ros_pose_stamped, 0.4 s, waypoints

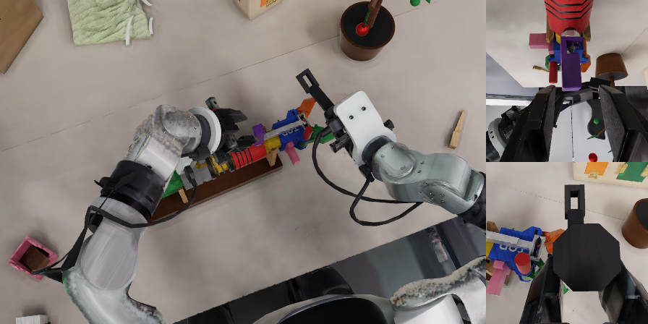R 319 -177 155, 83 12 -54, 25 -95 17, 22. L 338 -34 174, 9 -69 -72, 99 10 3, 32. Camera 66 65 940, 28 -10 -96, -33 -94 0
right_pose: {position: {x: 0.3192, y: -0.1769, z: 0.1555}, orientation: {x: 0.865, y: 0.151, z: 0.477, w: 0.015}}
right_gripper: {position: 0.0216}
left_pose: {position: {x: 0.3383, y: -0.0337, z: 0.1736}, orientation: {x: 0.624, y: 0.685, z: -0.242, w: 0.287}}
left_gripper: {position: 0.0321}

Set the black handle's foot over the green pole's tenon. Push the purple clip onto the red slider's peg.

right_pose: {position: {x: 0.3190, y: -0.1766, z: 0.1554}, orientation: {x: 0.866, y: 0.151, z: 0.477, w: 0.015}}
right_gripper: {position: 0.0000}
left_pose: {position: {x: 0.3336, y: -0.0125, z: 0.2017}, orientation: {x: 0.623, y: 0.686, z: -0.249, w: 0.282}}
